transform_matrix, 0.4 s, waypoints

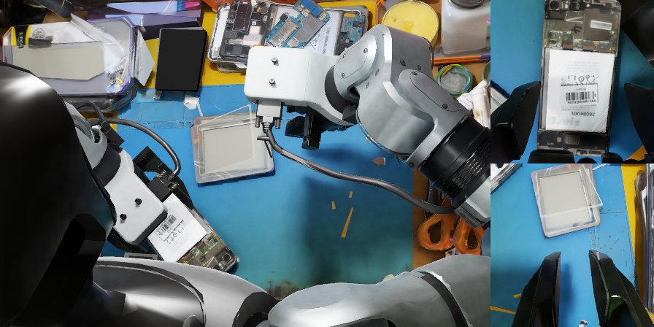R 240 -49 81, 0 62 -78, 100 -2 -2, 20. L 126 96 34, -32 -33 -89, -77 64 4, 66. Camera 5 -201 729, 26 28 -92, 13 -96 -26
right matrix: 0.025 1.000 -0.001 0.240 0.782 -0.019 0.624 -0.049 0.623 -0.016 -0.782 0.081; gripper: 0.020
left matrix: -0.549 -0.771 -0.324 0.126 -0.697 0.636 -0.331 0.096 0.461 0.044 -0.886 0.034; gripper: 0.066

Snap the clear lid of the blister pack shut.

right matrix: 0.025 1.000 0.000 0.240 0.781 -0.019 0.624 -0.049 0.624 -0.016 -0.781 0.081
left matrix: -0.321 -0.909 -0.265 0.118 -0.710 0.416 -0.568 0.096 0.626 0.006 -0.780 0.064
